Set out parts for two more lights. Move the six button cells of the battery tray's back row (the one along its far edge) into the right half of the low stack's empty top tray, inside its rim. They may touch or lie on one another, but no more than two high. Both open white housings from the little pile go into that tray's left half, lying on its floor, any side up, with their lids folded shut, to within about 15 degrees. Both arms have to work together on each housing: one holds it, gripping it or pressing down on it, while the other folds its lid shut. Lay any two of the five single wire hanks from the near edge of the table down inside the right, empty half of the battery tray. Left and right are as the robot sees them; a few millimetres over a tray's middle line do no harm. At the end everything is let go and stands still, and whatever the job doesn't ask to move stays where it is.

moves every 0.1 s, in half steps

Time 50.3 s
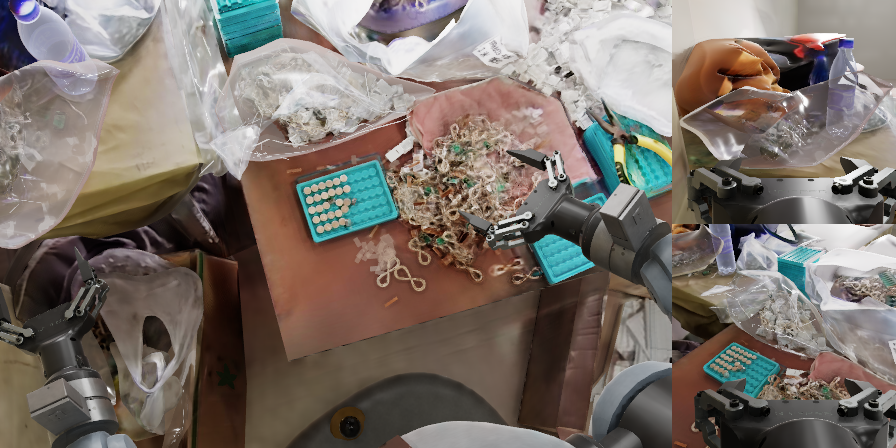C576 R547741327436557552564501577103e634694209 L404743301458528586590501543104e482735159

R475510505498486487460
R453518510495472471460
R429520519494460460460e605438745
R418522519494454454460e603334845
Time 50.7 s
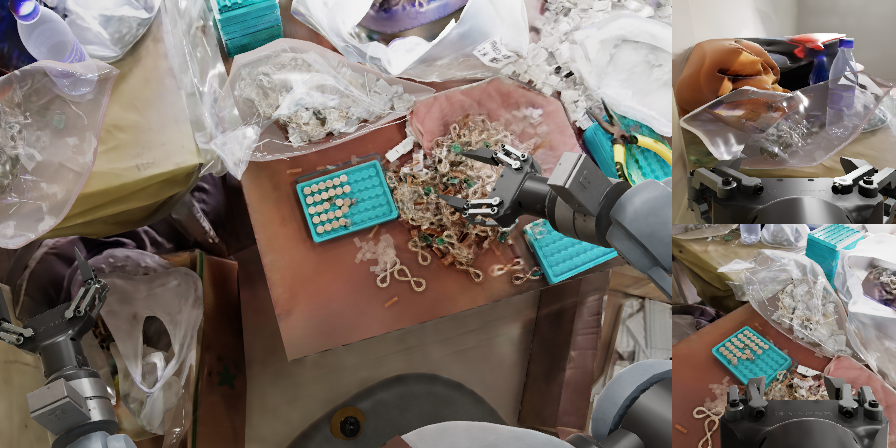C576 R537744329440571537547493588057e644686240 L404743301458528586590501543104e482735159

R422534514492448447460e528266890
R424544513492446442464e421244882
R427546516493444439479e316224850
R422544519493442439490e236244786
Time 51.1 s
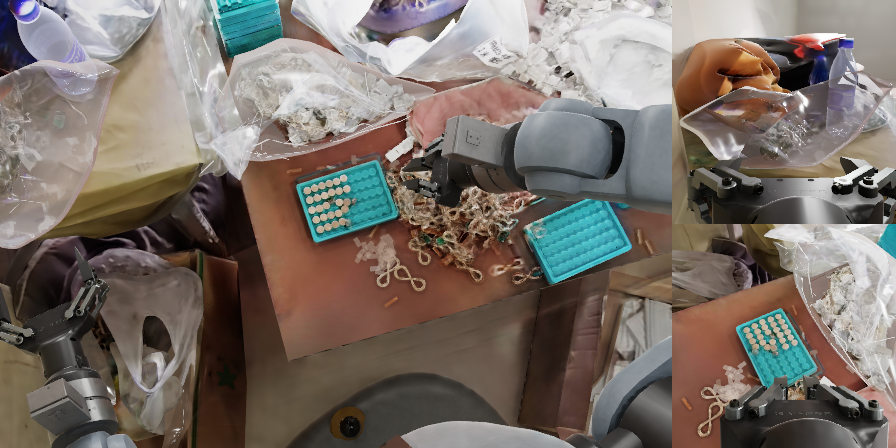C576 R523751329457589514513491599016e633647300 L404743301458528586590501543104e482735159

R432548534495446437500e197290710
R427552543498450442500e186356643
R426564534496452448500e198424586
R439570531497456453500
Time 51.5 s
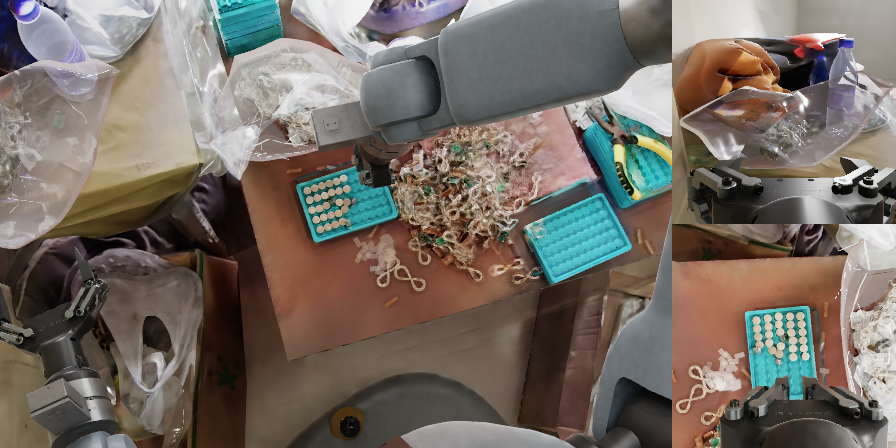C576 R510762333492600500475498597014e580620328 L404743301458528586590501543104e482735159

R468566525498476474500
R481558519502494494500e417520504
R502534507e460506500
R502510501
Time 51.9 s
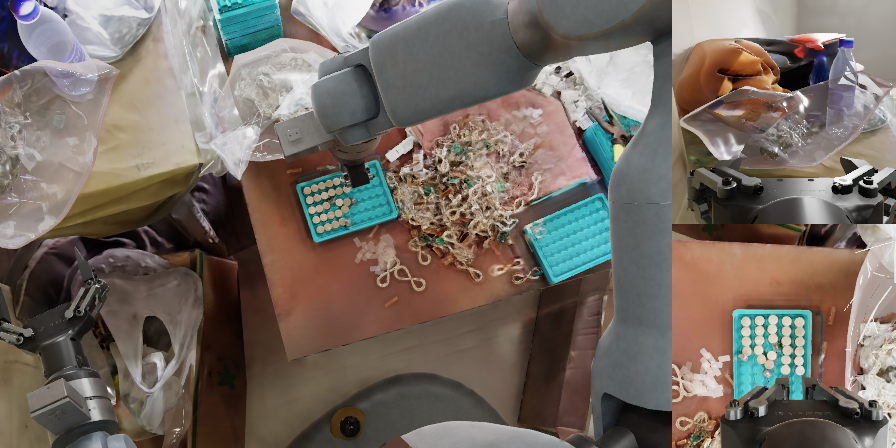C576 R507771335499600500468500595014e560623329 L404743301458528586590501543104e482735159

hold
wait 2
R500508506
R499514510500502500500
R502516507e465492493
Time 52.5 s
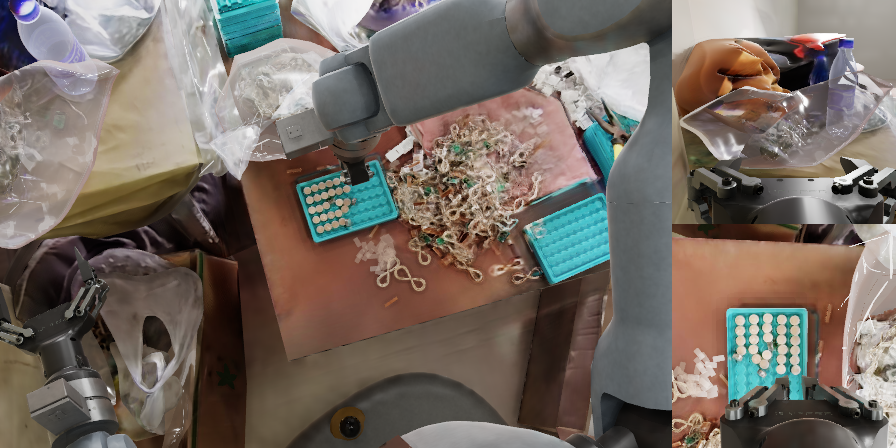C576 R507773336499600500469500595014e559624329 L404743301458528586590501543104e482735159

R500512500e456484488
R501506504
R501506504
R499508502
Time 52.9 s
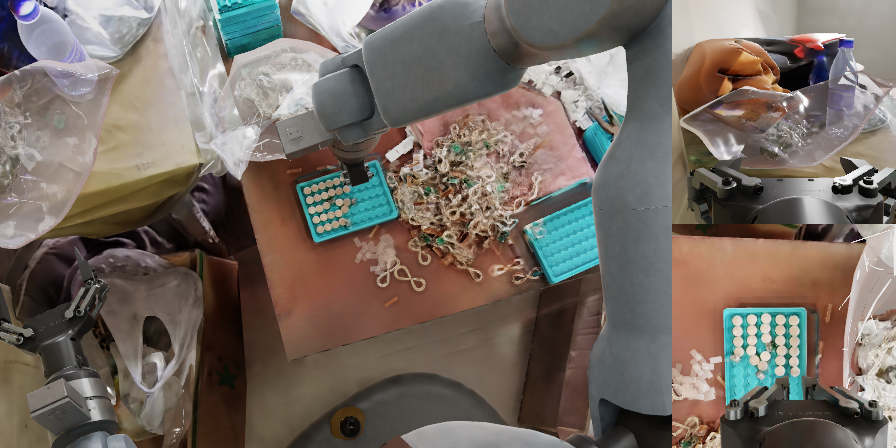C576 R507774337499600500469500595014e554622328 L404743301458528586590501543104e482735159

R501510498e469492492
R500506500e470490490
R503498505
R501498503
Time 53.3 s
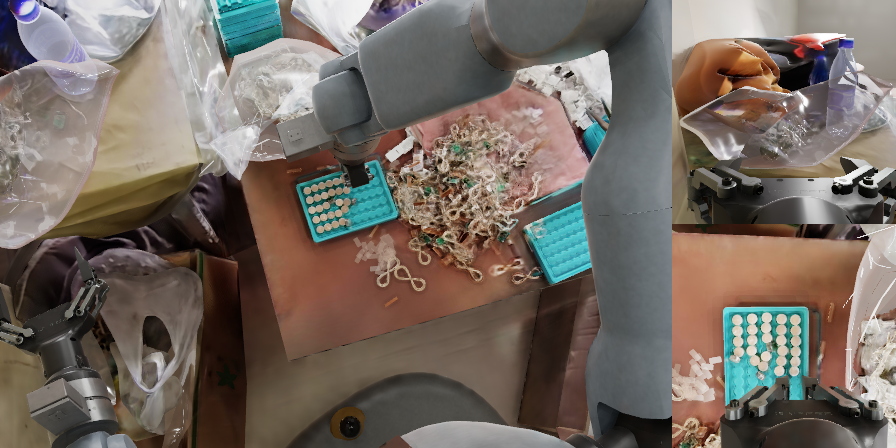C576 R507775337499600500469500595014e550621327 L404743301458528586590501543104e482735159

hold
hold
R500500500
R498502499
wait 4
R500502500
R500504500
hold
Re490498497
Re490496497
hold
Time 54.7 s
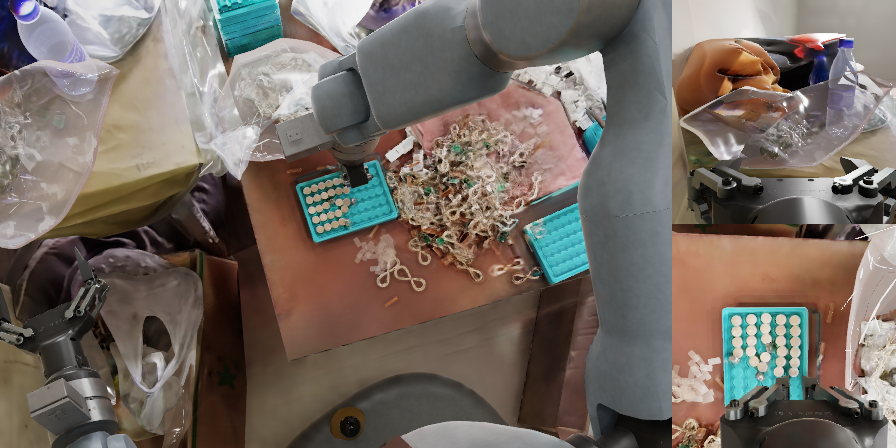C576 R506776337499600500469500595014e549621327 L404743301458528586590501543104e482735159

hold
R500498500
R498496499
R494498498
R490498497
R492498499
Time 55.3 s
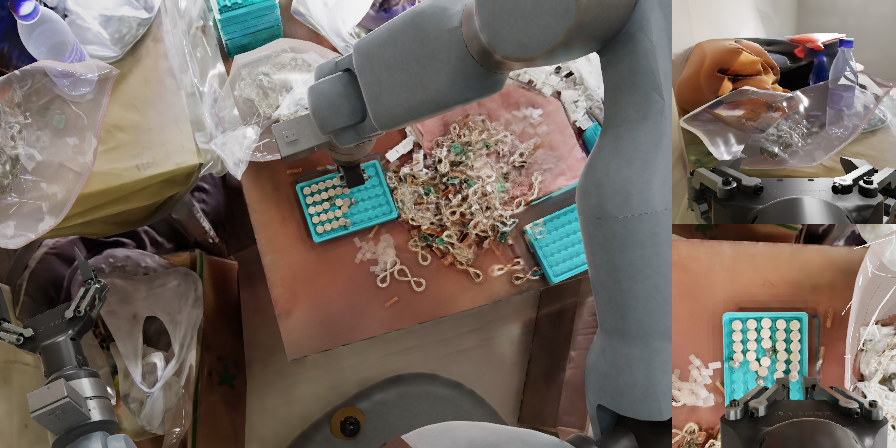C576 R505775336499600500469500595014e548621327 L404743301458528586590501543104e482735159

R496500499
R500500500501500498486e487496496
R500500500500500500486e487496496
R501500503500500500492
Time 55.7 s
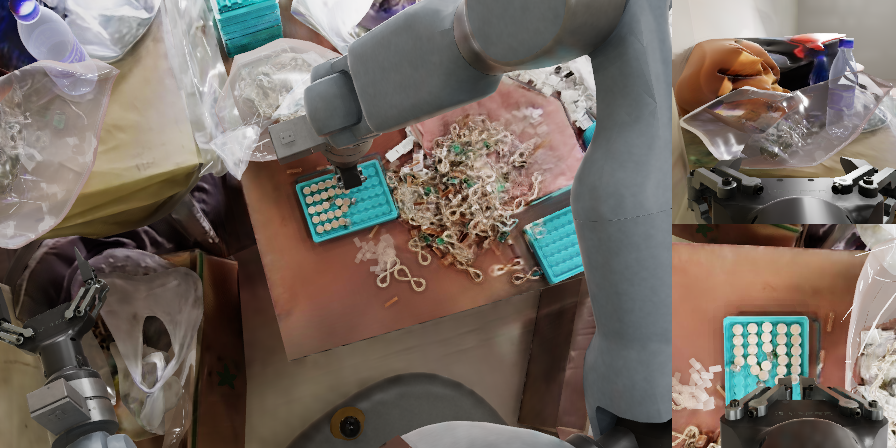C576 R504776336499600500469500595009e546620326 L404743301458528586590501543104e482735159

R503500503500500500491
R503500503501500498491
hold
hold
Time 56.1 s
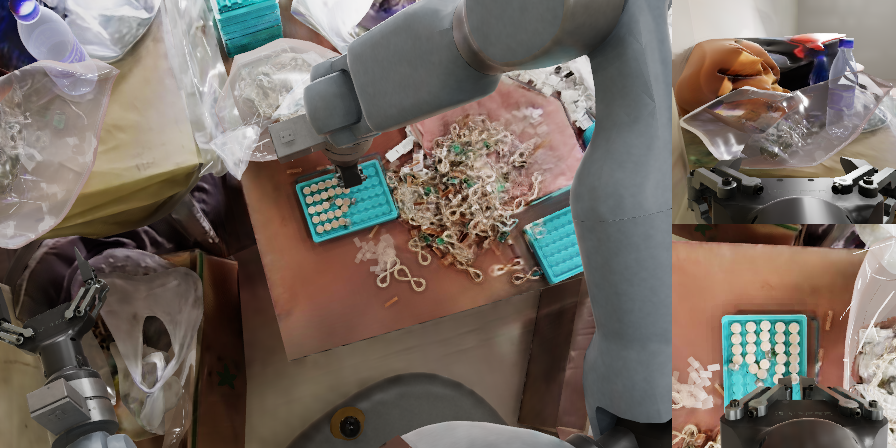C576 R504776336499600500469500595009e546620326 L404743301458528586590501543104e482735159

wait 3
R501476498
R501454498
R521428494
R546414488
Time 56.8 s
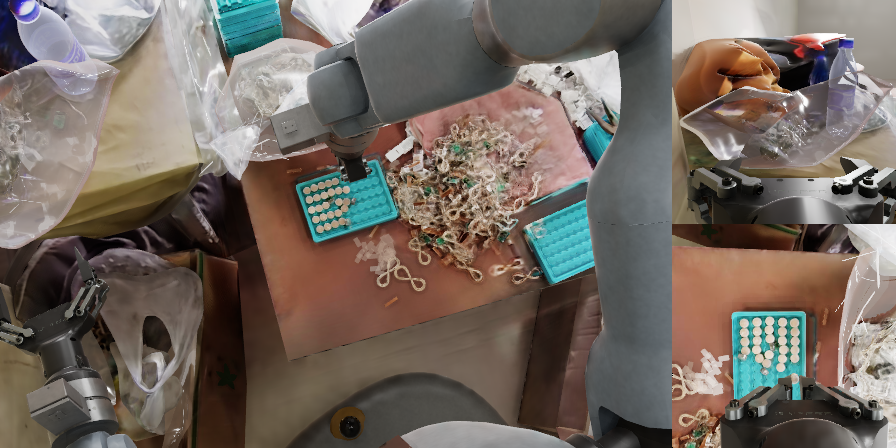C576 R507765336499600500469500595009e551612323 L404743301458528586590501543104e482735159

R582430481
R605452474
R621476464
R619486463
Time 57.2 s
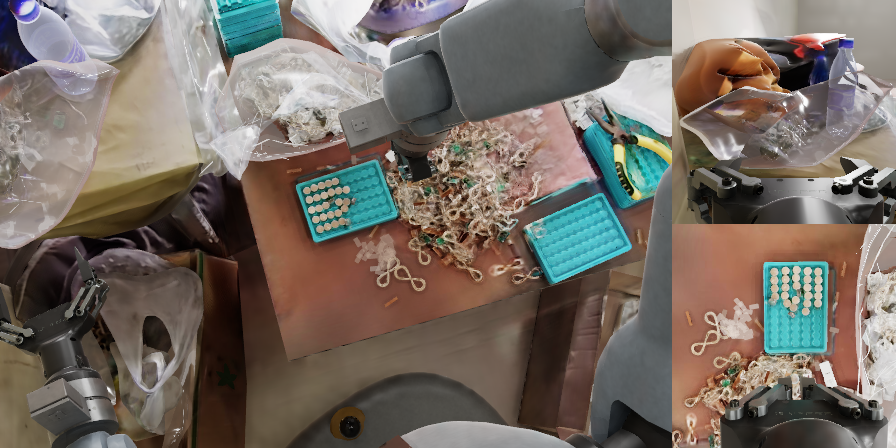C576 R529756333499600501469499595009e568601318 L404743301458528586590501543104e482735159

R622494462
R619498463
R619500465
R619500465e593488467
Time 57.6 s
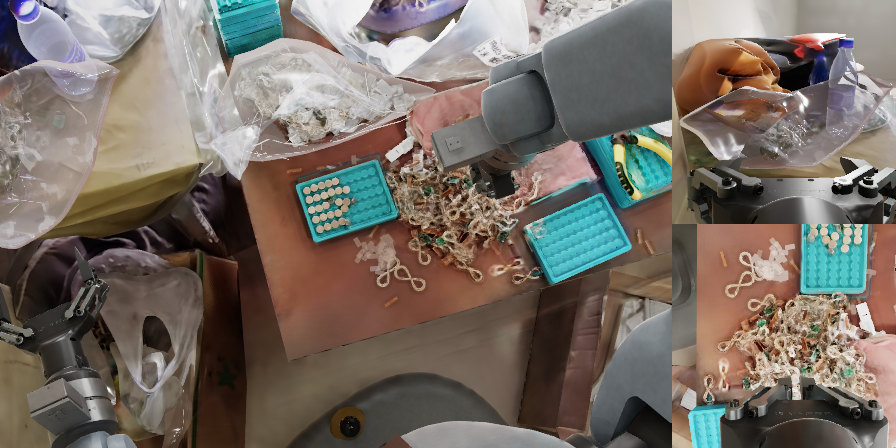C576 R554756327500600501469499595009e584596313 L404743301458528586590501543104e482735159

R619500465e592490463
R615502464
R614506468
R616512468
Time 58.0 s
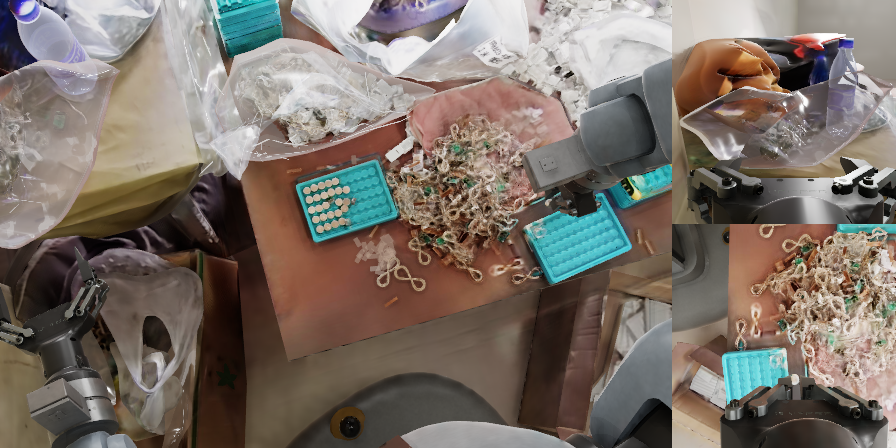C576 R579757321500600500468500595009e598595307 L404743301458528586590501543104e482735159

R611532469
R606550472e549536505
R571564483e552558521
R534572492
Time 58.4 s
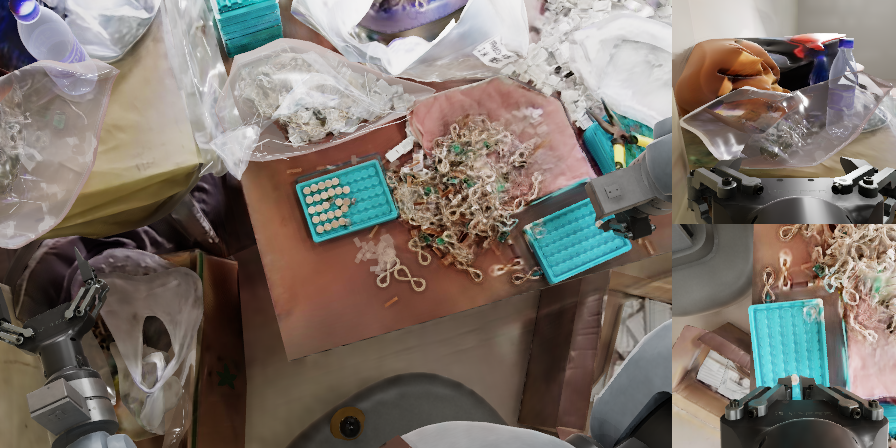C576 R596767317499600500469500595009e606601308 L404743301458528586590501543104e482735159

R511556499
R504538499
R499518504
R499506502
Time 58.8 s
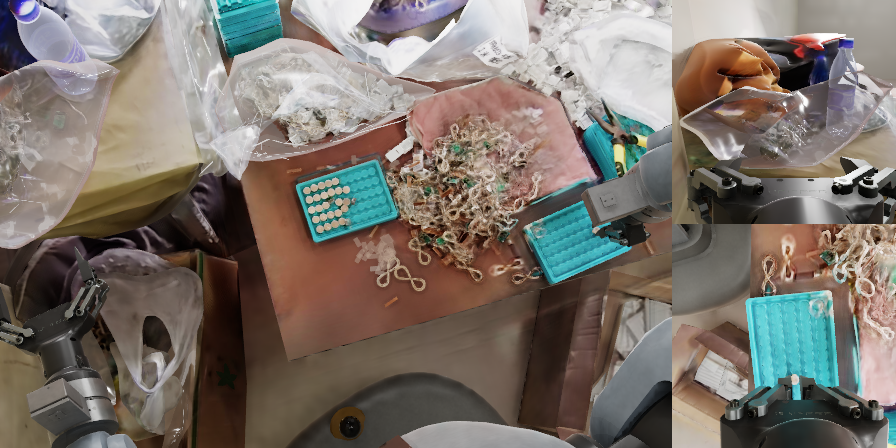C576 R597774316499600500469500595009e610609311 L404743301458528586590501543104e482735159

hold
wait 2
R498500499500500500514
R498500499500500500505
R498476499
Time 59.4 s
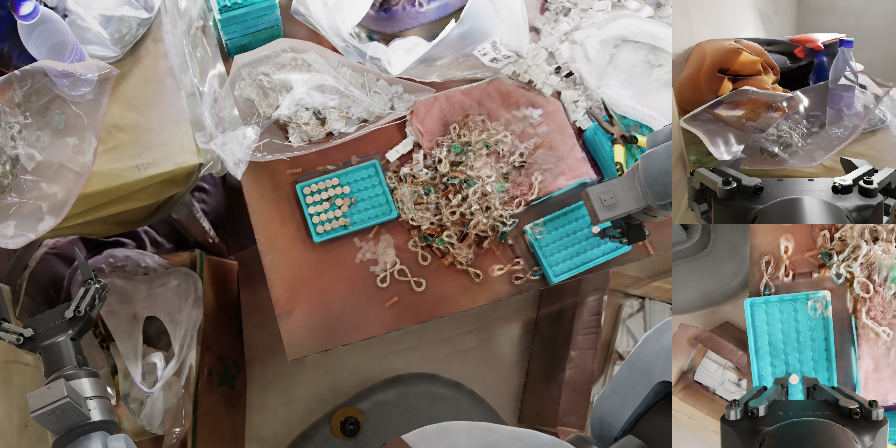C576 R597773317500600500469500595015e609607311 L404743301458528586590501543104e482735159

R498452499
R465430505
R434420510
R400438518
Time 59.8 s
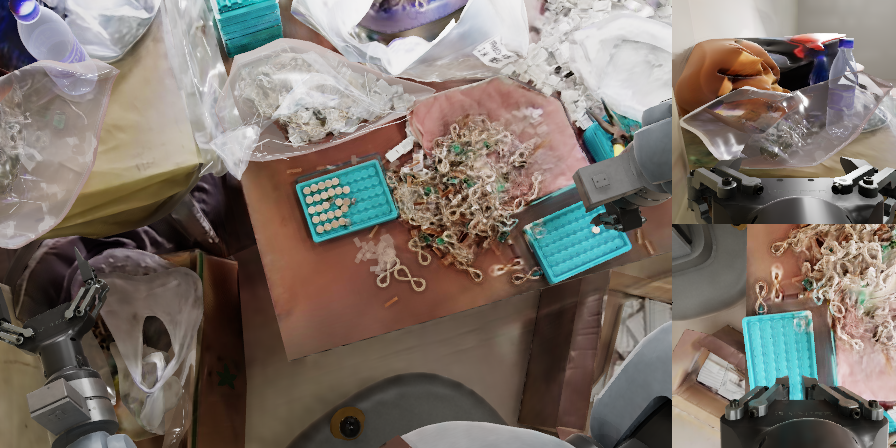C576 R589760319500600500470500595014e603597306 L404743301458528586590501543104e482735159

R381460522
R369480520
R371490521e493528529
R372496523e482536541
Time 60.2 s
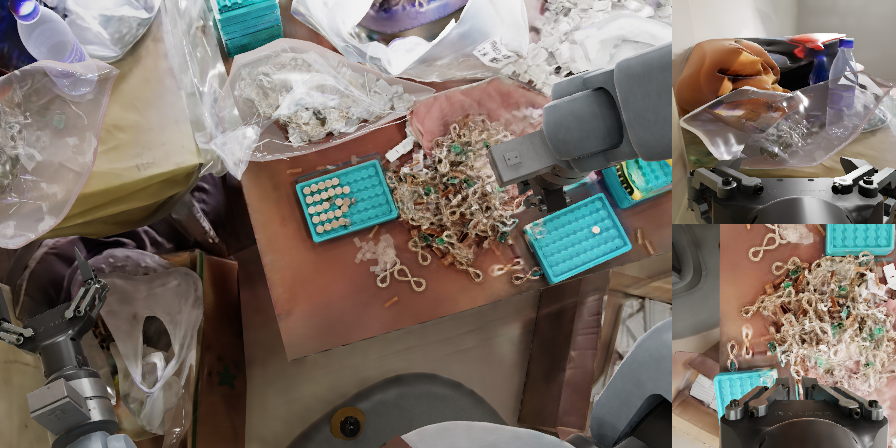C576 R563755323500600500470500595014e598598310 L404743301458528586590501543104e482735159

R369498527
R373500528
R374502526
R373504528
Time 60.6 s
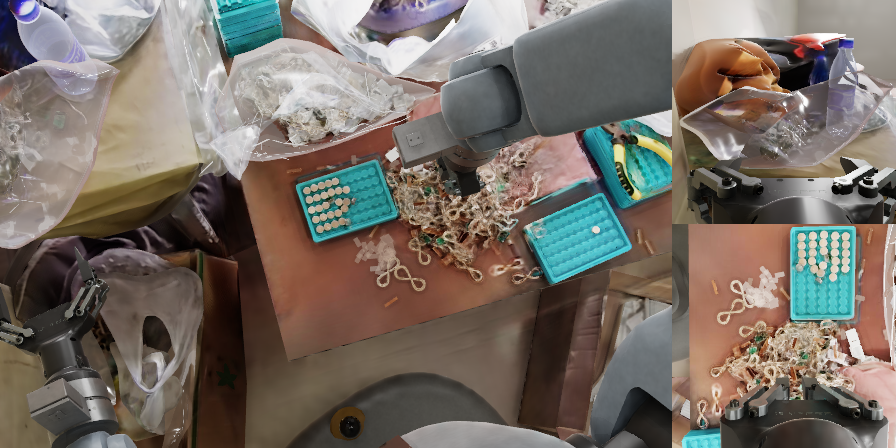C576 R537755328499600500470500595014e584604318 L404743301458528586590501543104e482735159

R373506528e380510526
R375516528e372512519
R376526531
R396552527
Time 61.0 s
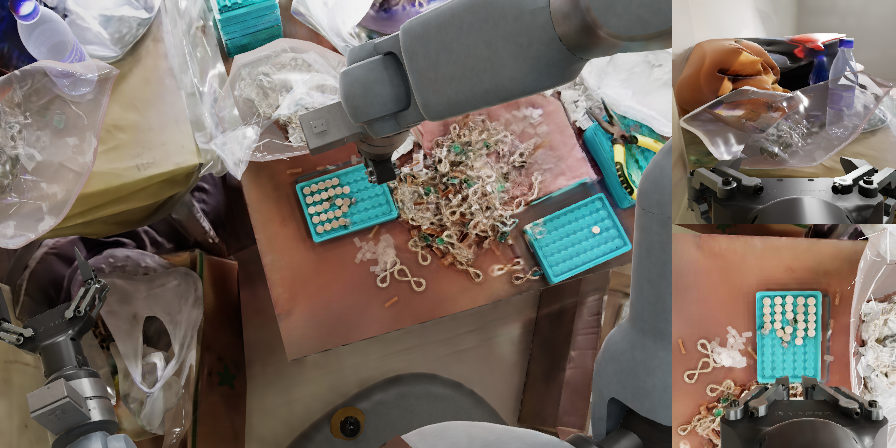C576 R512760333499600500469500595014e562609323 L404743301458528586590501543104e482735159

R412572524
R454574512e423552510
R484562505e446538505
R503534505
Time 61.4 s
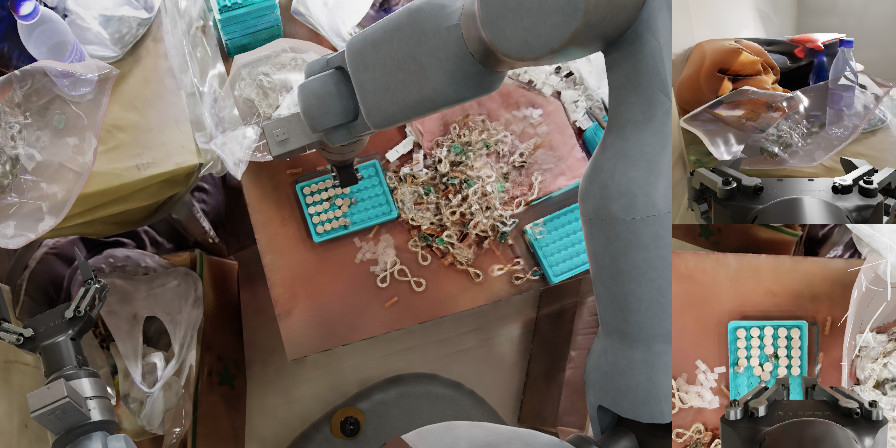C576 R503773335499600500469500595014e548619326 L404743301458528586590501543104e482735159

R504512501
hold
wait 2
R498500499
R496502501
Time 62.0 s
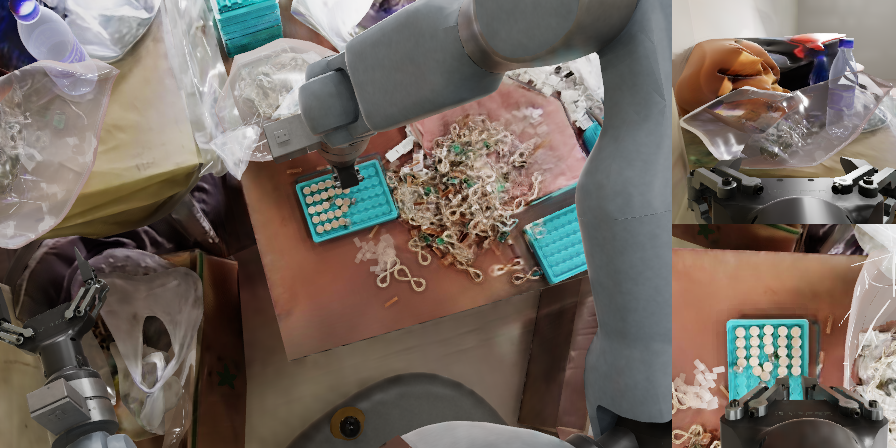C576 R503773336500600500469500595014e548620326 L404743301458528586590501543104e482735159

R497506501
R498510499
R499510497
R497508497e486502498
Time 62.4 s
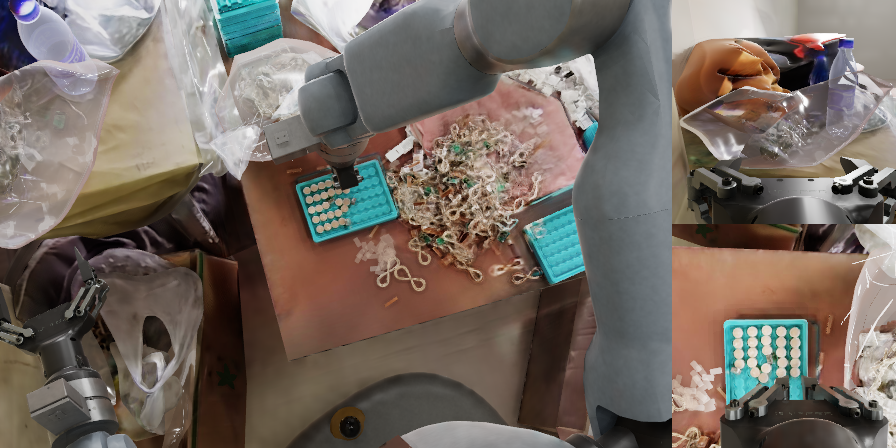C576 R503775336499600500469500595014e547621326 L404743301458528586590501543104e482735159

R492506498e485500495
R492502498
R494502498
R496500499
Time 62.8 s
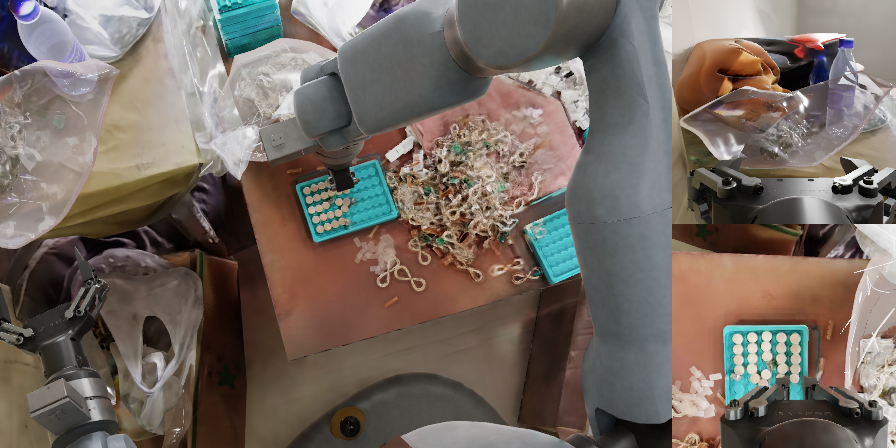C576 R502775335499600500469500595014e545621326 L404743301458528586590501543104e482735159

R498500499500500500486
R499500497500500500486
R499500497500500500491
R501500498500500500491
R501500498500500500491
hold
R501478498
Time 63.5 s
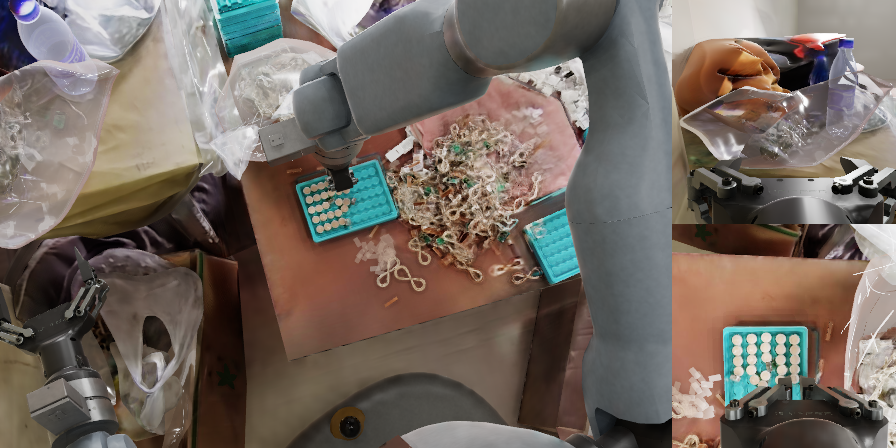C576 R502775335499600500469500595009e545620325 L404743301458528586590501543104e482735159

R501454498
R523426499
R550412495
R590430489
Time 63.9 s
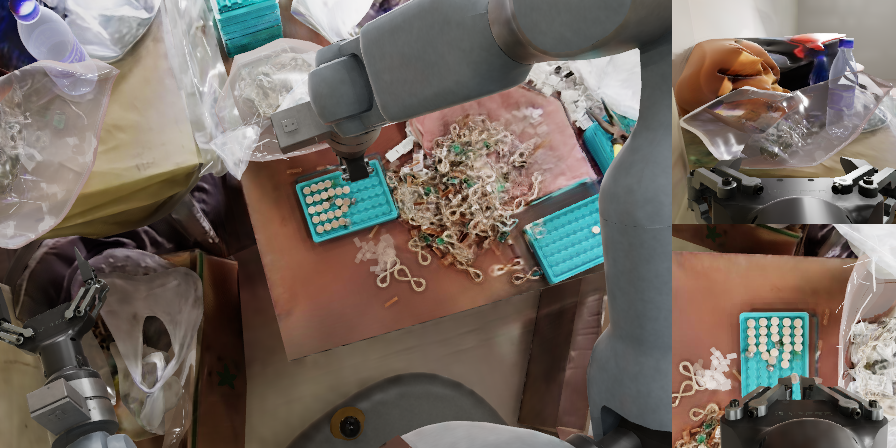C576 R508761335499600500469499595009e554609322 L404743301458528586590501543104e482735159

R613452482
R628476477
R625486478e585466477
R626494476
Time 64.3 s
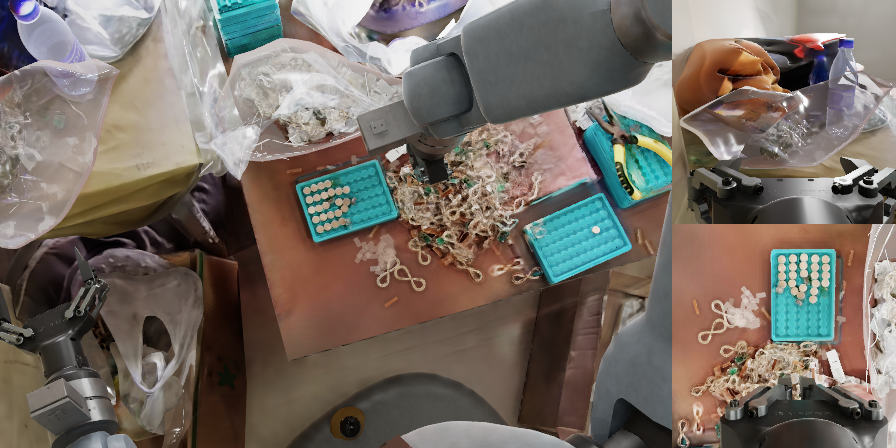C576 R534756332499600501469499595009e572600317 L404743301458528586590501543104e482735159

R625498478
R625500478
R625500478e595490468
R623500477e594492464
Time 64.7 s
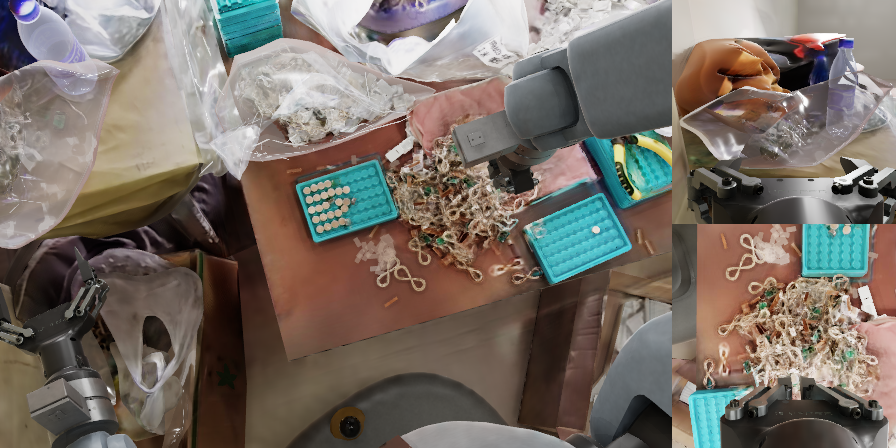C576 R560756329500600501469499595009e589597312 L404743301458528586590501543104e482735159

R621500477
R623506479
R624512482
R618530482
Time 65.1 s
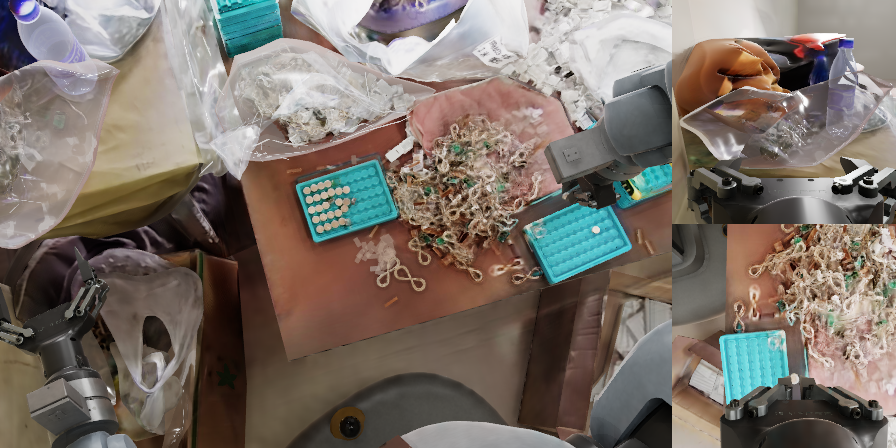C576 R585758324499600500468500595009e600596307 L404743301458528586590501543104e482735159

R614546487e550534502
R579564490e554556516
R541574497
R516558501
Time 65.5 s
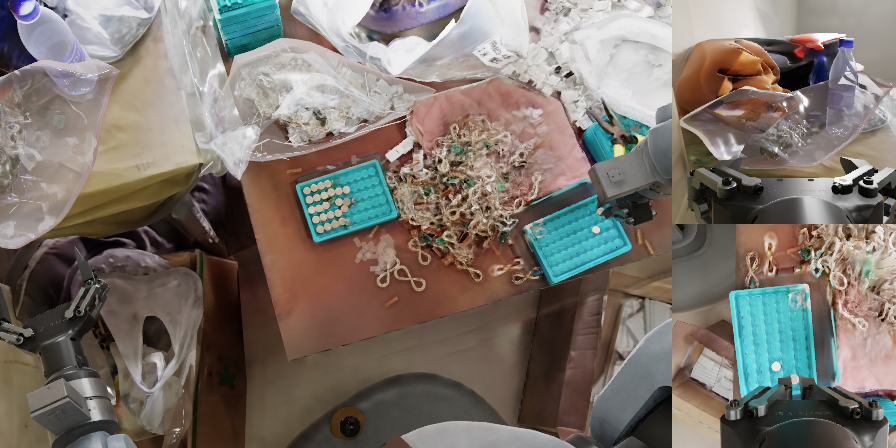C576 R598770322499600500469500595009e609605309 L404743301458528586590501543104e482735159

R508538502
R503516505
R501506503
hold
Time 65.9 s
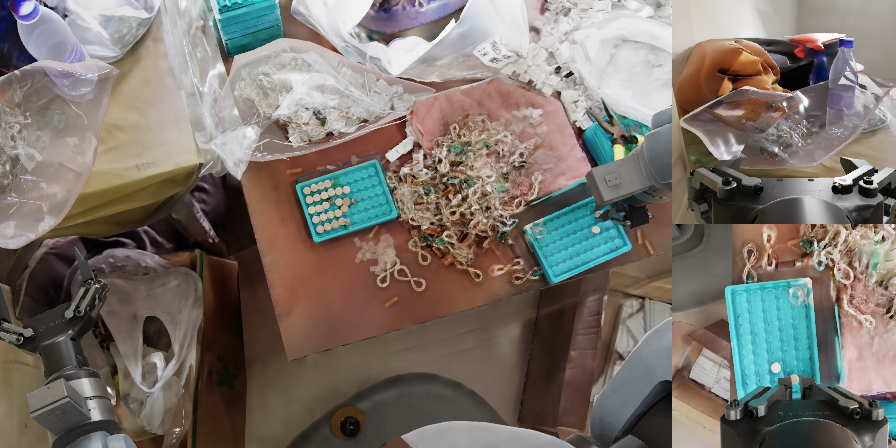C576 R598774322499600500469500595009e611609311 L404743301458528586590501543104e482735159

hold
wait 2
R502500501500498500514
R500500500500498500505
R500478500
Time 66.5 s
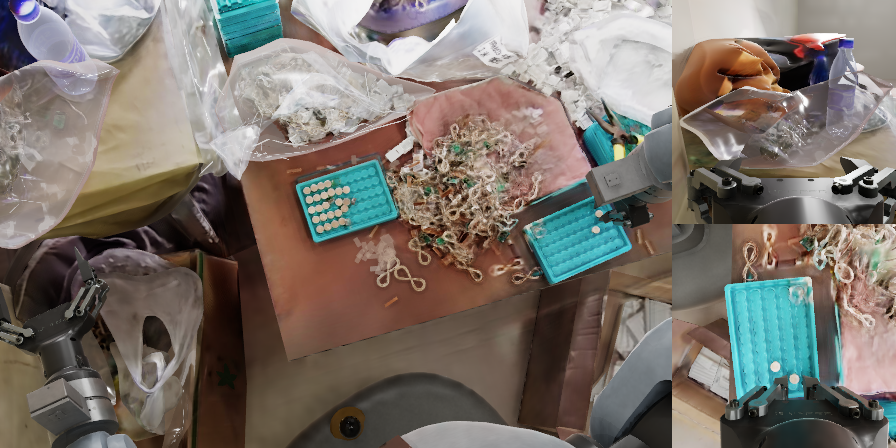C576 R599773323499600500469500595015e610608310 L404743301458528586590501543104e482735159

R500456500
R472434503
R444422503
R409436508
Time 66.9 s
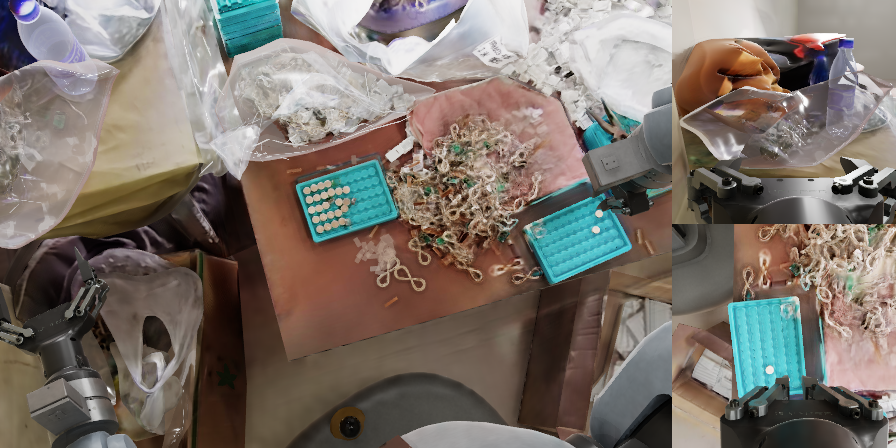C576 R592761324500600500469500595014e604598306 L404743301458528586590501543104e482735159

R389456510
R377476508
R379486509e495520522
R380494507e492532531
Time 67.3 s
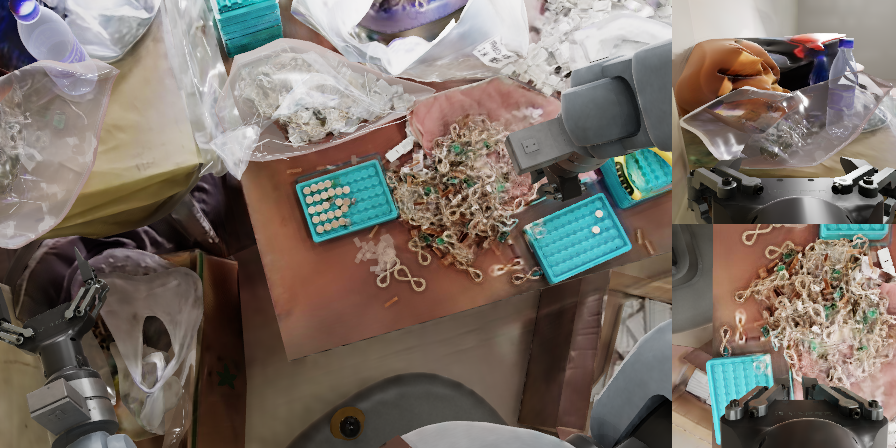C576 R568756327500600500469500595014e600598308 L404743301458528586590501543104e482735159

R377498510
R379500515
R381502516
R381502516
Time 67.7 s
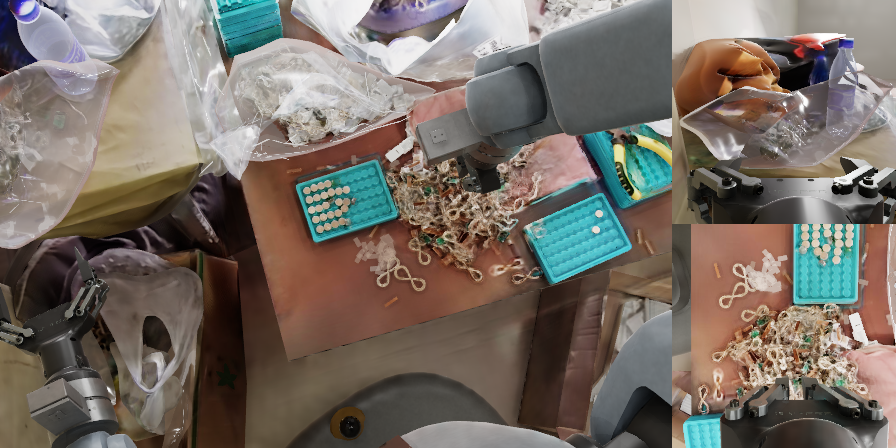C576 R543755329499600500469500595014e590603317 L404743301458528586590501543104e482735159

R381502516
R381504518e385506523
R380508520e377504516
R381520522
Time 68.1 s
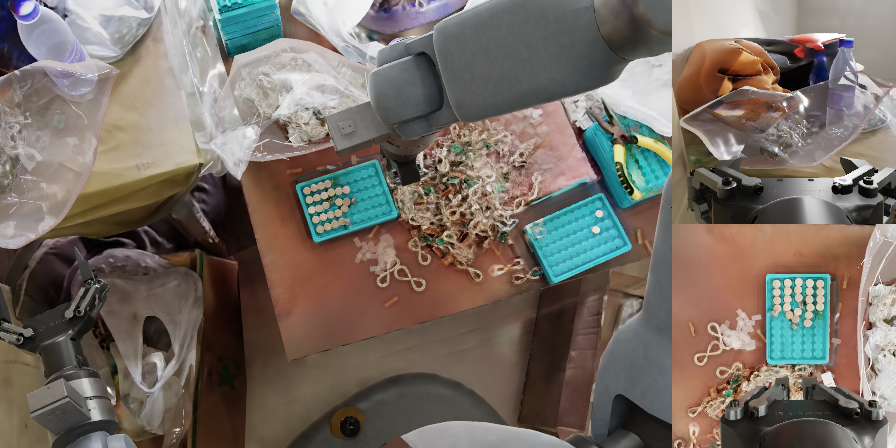C576 R519757332499600500469500595014e568606322 L404743301458528586590501543104e482735159

R386530520
R407552514
R424570513e400554509
R464570507e423546504
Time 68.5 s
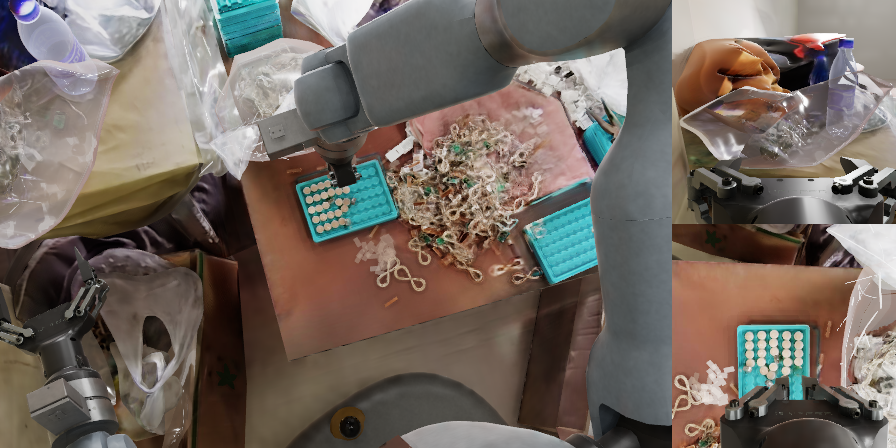C576 R501768334499600499469500595014e550616325 L404743301458528586590501543104e482735159

R489558509
R504532506
R500510500
hold
